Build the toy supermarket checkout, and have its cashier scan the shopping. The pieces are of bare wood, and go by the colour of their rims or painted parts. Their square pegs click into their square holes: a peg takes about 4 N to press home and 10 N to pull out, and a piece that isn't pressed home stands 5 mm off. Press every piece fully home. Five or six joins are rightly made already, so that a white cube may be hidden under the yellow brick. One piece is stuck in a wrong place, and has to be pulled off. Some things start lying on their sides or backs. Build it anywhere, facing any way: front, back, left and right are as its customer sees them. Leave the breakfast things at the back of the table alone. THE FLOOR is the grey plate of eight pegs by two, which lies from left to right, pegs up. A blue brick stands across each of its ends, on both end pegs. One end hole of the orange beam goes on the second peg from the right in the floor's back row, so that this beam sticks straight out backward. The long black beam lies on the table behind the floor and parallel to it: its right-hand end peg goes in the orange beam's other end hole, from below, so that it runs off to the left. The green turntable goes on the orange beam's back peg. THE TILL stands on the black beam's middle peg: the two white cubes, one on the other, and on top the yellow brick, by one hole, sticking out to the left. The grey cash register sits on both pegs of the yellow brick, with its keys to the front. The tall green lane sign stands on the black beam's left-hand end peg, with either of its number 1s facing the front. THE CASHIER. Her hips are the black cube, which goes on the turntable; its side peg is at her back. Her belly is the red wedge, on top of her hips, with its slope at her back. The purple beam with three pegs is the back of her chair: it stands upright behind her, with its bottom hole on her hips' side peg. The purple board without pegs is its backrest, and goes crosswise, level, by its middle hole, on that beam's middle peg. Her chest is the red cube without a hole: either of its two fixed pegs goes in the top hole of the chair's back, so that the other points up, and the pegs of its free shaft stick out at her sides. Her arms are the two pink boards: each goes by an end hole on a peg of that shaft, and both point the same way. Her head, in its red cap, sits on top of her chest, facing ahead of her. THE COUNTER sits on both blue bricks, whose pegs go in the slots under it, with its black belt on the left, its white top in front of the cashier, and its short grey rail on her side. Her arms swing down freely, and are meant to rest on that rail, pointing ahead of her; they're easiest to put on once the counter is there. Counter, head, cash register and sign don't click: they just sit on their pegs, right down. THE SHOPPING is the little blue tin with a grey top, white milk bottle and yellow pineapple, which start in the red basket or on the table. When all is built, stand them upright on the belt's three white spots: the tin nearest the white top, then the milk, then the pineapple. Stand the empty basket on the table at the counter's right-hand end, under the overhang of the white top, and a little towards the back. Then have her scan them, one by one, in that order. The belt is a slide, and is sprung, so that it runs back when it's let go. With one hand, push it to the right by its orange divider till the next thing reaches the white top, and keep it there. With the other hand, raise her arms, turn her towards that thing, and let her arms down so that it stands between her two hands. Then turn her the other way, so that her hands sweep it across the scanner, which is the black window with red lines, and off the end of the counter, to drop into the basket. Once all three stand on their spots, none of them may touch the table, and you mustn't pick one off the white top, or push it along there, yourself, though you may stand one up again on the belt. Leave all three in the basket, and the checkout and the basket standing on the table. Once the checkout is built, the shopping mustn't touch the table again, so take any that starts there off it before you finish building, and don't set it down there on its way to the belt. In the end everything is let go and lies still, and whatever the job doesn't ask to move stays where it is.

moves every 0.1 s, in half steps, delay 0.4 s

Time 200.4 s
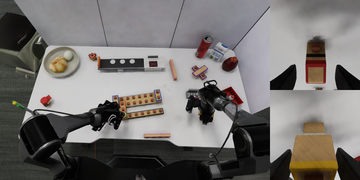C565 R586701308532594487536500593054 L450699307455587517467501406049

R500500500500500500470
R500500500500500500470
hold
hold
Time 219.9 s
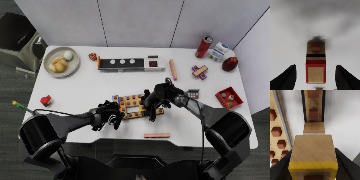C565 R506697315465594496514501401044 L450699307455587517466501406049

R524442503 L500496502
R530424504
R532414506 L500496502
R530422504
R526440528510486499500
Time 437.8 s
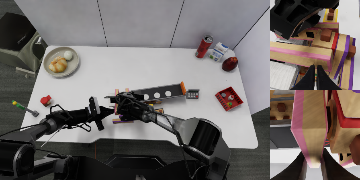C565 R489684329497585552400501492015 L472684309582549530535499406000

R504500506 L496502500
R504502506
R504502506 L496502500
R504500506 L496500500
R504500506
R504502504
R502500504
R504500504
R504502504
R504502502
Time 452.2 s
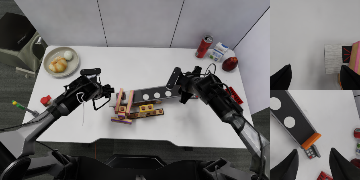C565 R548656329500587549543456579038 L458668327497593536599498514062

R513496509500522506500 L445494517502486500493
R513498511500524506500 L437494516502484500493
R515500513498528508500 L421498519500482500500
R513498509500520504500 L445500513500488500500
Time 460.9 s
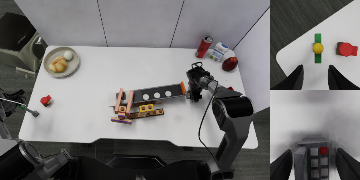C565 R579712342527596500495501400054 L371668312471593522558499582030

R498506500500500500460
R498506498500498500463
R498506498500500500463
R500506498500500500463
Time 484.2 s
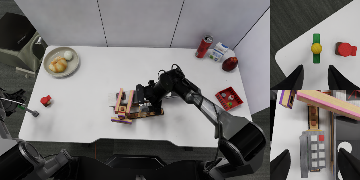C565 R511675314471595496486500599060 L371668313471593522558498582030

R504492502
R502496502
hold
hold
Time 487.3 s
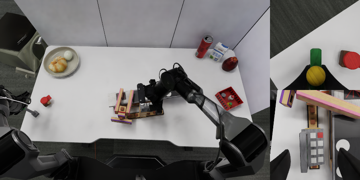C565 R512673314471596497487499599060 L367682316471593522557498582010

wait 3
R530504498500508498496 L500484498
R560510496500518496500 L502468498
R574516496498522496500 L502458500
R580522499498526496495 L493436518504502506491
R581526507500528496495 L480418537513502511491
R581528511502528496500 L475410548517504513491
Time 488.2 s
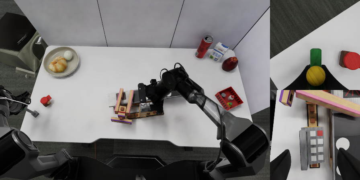C565 R514673314471596497489500599058 L367682316471593522557498582010

R559522508502520498500 L482428535513504511491
R557522511502520498495 L488428535513504511491
R563524512500524496495 L492422539513506511491
R571528514500528496500 L491408547515508513491
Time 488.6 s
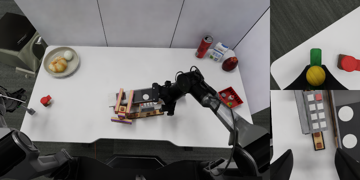C565 R528675314473596500504501600052 L365674318468592524556498583010

R553522511500522496500 L496426538513506509491
R555522511500522496495 L502426538513508509491
R563524514500524498495 L507422542513510511491
R573530516500528496500 L507410548515512513491
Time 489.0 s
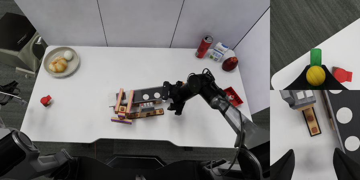C565 R537678316474597503515501599048 L361666323464589529557496582010

R553524511500520498500 L508428538513510509491
R551522511500520498500 L514428535511512509491
R557522513500522498500 L520424539513514509491
R567526514498526496500 L525412545515516511491
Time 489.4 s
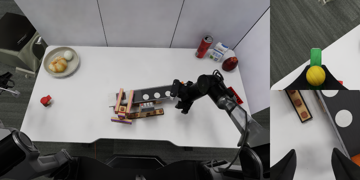C565 R548681319477597507531501595044 L359654329459583537560494580010

R549524509498518496500 L520430537513512509491
R553526509496520496491 L528430536512514507491
R563530512496524498491 L536424538512516507491
R577534515496528498500 L543414543515518509491
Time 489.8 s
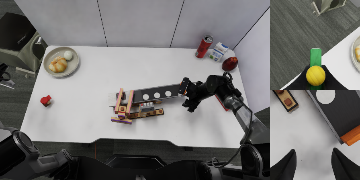C565 R558683321479597510543500590044 L359643335456578545565494576010

R557528511498520498500 L536432534510516507491
R557528511498520498495 L542436534510516507491
R565528514496522498495 L550432535510520507491
R579532515496526496500 L558422539514522507491
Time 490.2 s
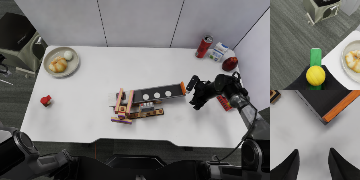C565 R566685323482598512553500585036 L361635339454573551569493572010

R559524514498518496500 L546438527510518505491
R559520518500518498500 L554440527510518505491
R567522520500520498500 L562436528510522507491
R580524523500524498500 L572428532512526507491
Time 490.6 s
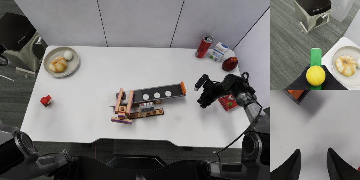C565 R578689325485598512566501575031 L367624346456567560576493564010

R559520518500518498500 L555442523510520505491
R559520518500516498500 L561446520510520505491
R565522520498518498500 L571444522510524505491
R580526523498520498500 L582436523510528507491
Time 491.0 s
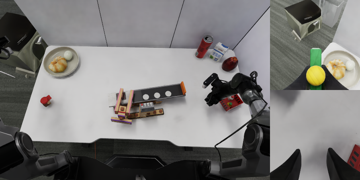C565 R589692328487598513574501567031 L374615350459561567582493556010

R559522516498514500500 L563446516508522506491
R559522516498514500500 L569450514508522506491
R563524520498514500500 L577450513508526504491
R574526524498516500500 L589446515510530505491
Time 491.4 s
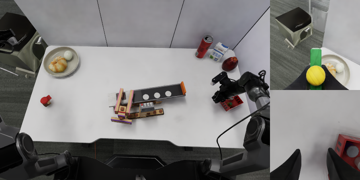C565 R600695331489598514581500558031 L382608354464557574588494547010

R553522517498512500500 L569456508508524504491
R526516506 L572458506508524504491
R506510500 L582456505508526504491
R500508498 L596450504510532505491
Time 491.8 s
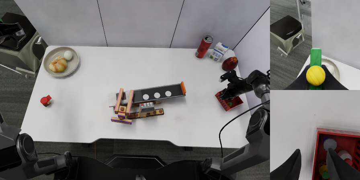C565 R609697334491598515586500552031 L391602357470553579593496538010

R500508498 L574460501508524504491
R500508498 L576464497506526504491
R500508498 L584462495506528504491
R500506498 L598460496506532506491
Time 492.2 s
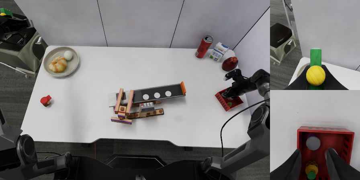C565 R616699337492598516588499547031 L403597359480549585597498524010

L576468493506526502491
L578472491506526502491
L585474489506530504491
L601468486506534504491
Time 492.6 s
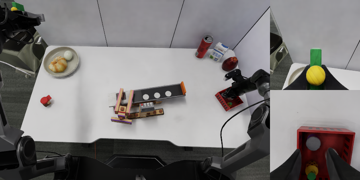C565 R616700337492599515588500547031 L414592360490546588599501510010

L575470487506526502491
L577474483506526502491
L585478481504528504491
L599478480504534504491
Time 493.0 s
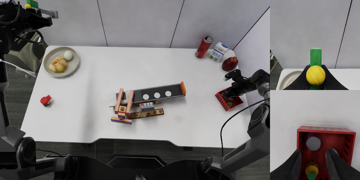C565 R616700336492599515588500547031 L424591360499544590600503499010

L573480482504526502491
L573484478502526502491
L583486475502530504491
L596488470502534504491
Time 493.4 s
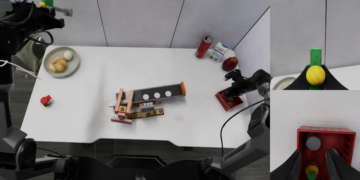C565 R616700336492599515588500547031 L438588359513543590598507483010

L573488476502526502491
L573490474502526502491
L580494469500528504491
L594496464500534504491
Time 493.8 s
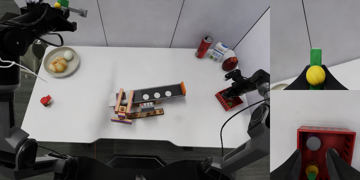C565 R616700336492599515588500547031 L449588357524543587595510469010

L572494470500526502491
L570498468500526502491
L576502463500528504491
L590506458498532504491
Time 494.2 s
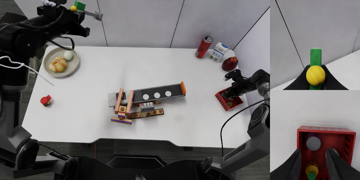C565 R616700336492599515588500547031 L460589355534544583589513457010

L568504466498526502491
L568512466496524504491
L574516461496526504491
L583522455494532506491
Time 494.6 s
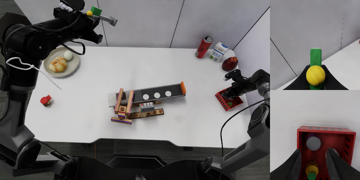C565 R616700336492599515588500547031 L471591351543545578582515445010

L562516464496524506491
L562520462494524506491
L568526458494524506491
L575532453492528506491
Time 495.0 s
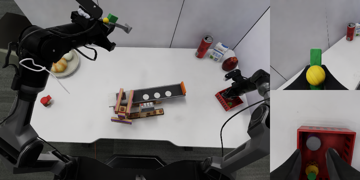C565 R616700336492599515588500547031 L481594348550548572575516436010

L558524462494522504491
L556526463494522506491
L561530456494524506491
L569538452493526508491
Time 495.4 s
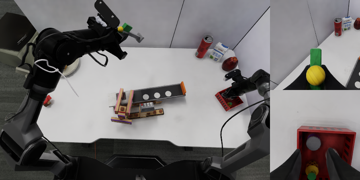C565 R616700336492599515588500547031 L492600343557553563565518426010

L554526461494520504491
L552530461492520506491
L554536459492520506491
L559546452491524509491
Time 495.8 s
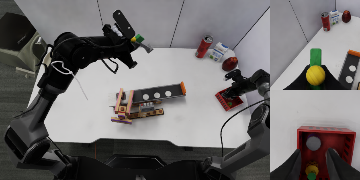C565 R616700336492599515588500547031 L501607339560558555556519419010

L546534459492518506491
L544536461492518506491
L546542459491518509491
L549552455489520511491
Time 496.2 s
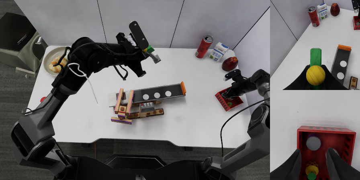C565 R616700336492599515588500547031 L508615335561564547547518414010

L540536462490516507491
L536542462490514507491
L534548460489514509491
L539560458489516511491
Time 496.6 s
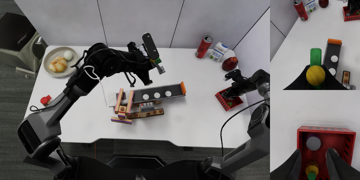C565 R616700336492599515588500547031 L515624331560570538538517409010

L534540464491514509491
L530544466491514509491
L526550464491512509491
L526562460487514513491
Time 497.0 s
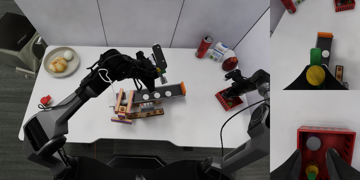C565 R616700336492599515588500547031 L519632328558575532533515407010

L524542466491510509491
L520544469491510509491
L516552467489508511491
L516562467487508513491
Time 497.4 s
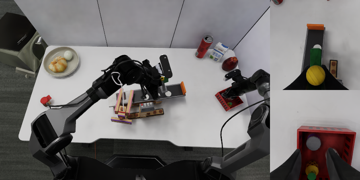C565 R616700336492599515588500547031 L523645324552582523526511404010

L514548471489508509491
L511538475490506507491
L509528477492506504491
L511524477492506504491
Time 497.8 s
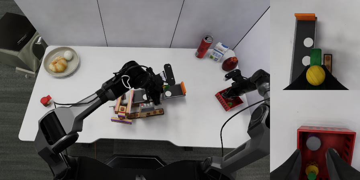C565 R616700336492599515588500547031 L524656321546587517522507403010

L511520477492504502491
L511516477494504502491
L511510479494504500491
L513506481496504500491
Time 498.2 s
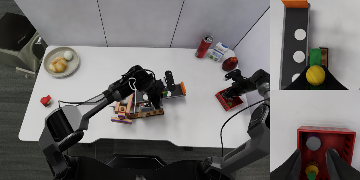C565 R616700336492599515588500547031 L524665320540591512520504402010

L513504481
L511504481496504500491
L511504483
L511498483
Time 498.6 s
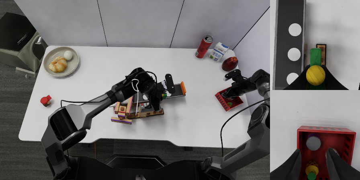C565 R616700336492599515588500547031 L523670319536593509519502402010

L511492483
L511488485
L513486485
L513486485
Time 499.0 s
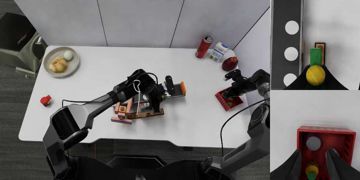C565 R616700336492599515588500547031 L523673318535594507519501402010

L511486487
L508488494
L504488498
L502492500
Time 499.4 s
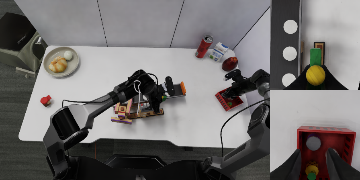C565 R616700336492599515588500547031 L523674318534594507519501402010

L500494498
L498496498
hold
hold
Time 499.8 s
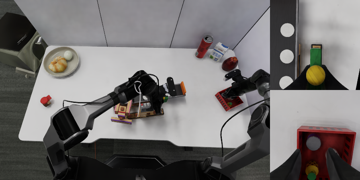C565 R616700336492599515588500547031 L525673316536593506518500402010

L506500500
L512502501498500502491
L518504501
L518512501
L514518501
L504522504
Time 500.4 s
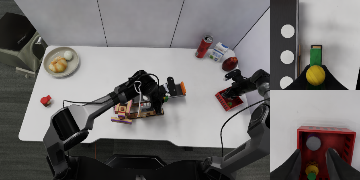C565 R616700336492599515588500547031 L525671316536593506517500402010

L496524504
L494520506
L496520504
L498516506
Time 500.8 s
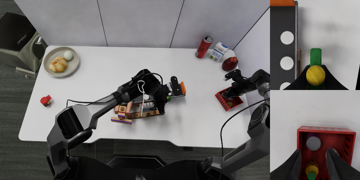C565 R616700336492599515588500547031 L528671316537593506516500401010

L498516506
L498514506
L498516506
L498514506
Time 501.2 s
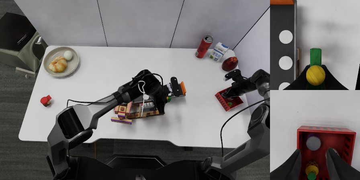C565 R616700336492599515588500547031 L528672316536593505516499401010

L498510506
L498504506
L498502504
hold
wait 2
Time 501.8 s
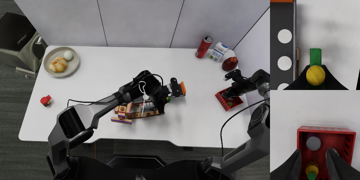C565 R616700336492599515588500547031 L528674316535593505517499401010

hold
L502500498
L504500494
L502500494
L502500494
L502504494
L504508496500504502491
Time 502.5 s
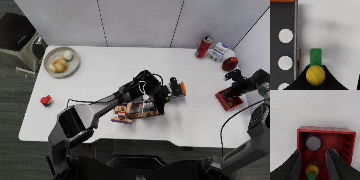C565 R616700336492599515588500547031 L528674317535593505517499402010

L504508496
L502508496
L502510494
L502514494
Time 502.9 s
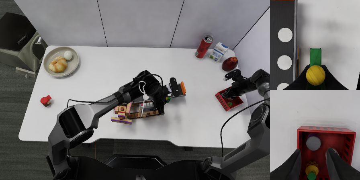C565 R616700336492599515588500547031 L528675316535594505518499402010

L502514494
L502512496
L502512496
L504512496
L504512496
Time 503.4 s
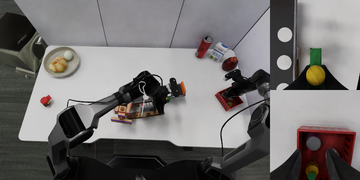C565 R616700336492599515588500547031 L528675316535593505518499402010

L502512496
L502512496
L502512496
L502510496
L498502496
L496492496
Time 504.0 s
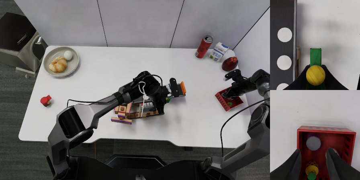C565 R616700336492599515588500547031 L528675316535593505518499402010

L496492496
L496492496
L498492496
L498492498
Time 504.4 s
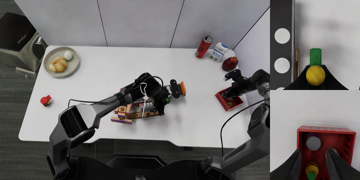C565 R616700336492599515588500547031 L528678316535594505517499401010

L498494498
L498494498
L498494498
L498494498
L500496500
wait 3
L498504502498498502491
L494510504
L494516504
L494522504498498504491
L494520504
L494520504
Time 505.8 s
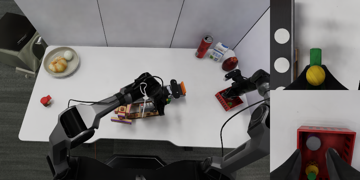C565 R616700336492599515588500547031 L528677316535594505516499401010

L494520504
L494520504
L496514506
L496508506500498500491
L498502508
L498504508
L498504508
L498504506
L498504506
L498504506
L498504508
L500504506
L500504504
L500504504
L500502504
L500502504
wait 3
L500500502500500498515
L500500500500500498515
L502500500502500498510
L504500496
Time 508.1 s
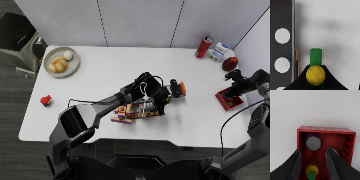C565 R616700336492599515588500547031 L528677316535594505517499401010

L506498496
L508496498
L506486498
L500478496
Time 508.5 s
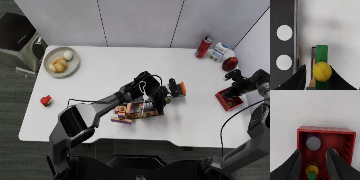C565 R616700336492599515588500547031 L527678317534594505518498402023

L492464494
L486452495
L478434493
L472418494
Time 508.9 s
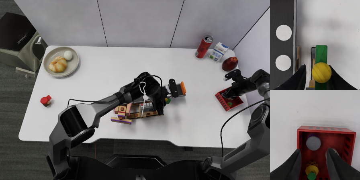C565 R616700336492599515588500547031 L527678317534594505518499402023

L461436522502498500500
L455460553502494498500
L450480575504492498500
L463488556502494498500
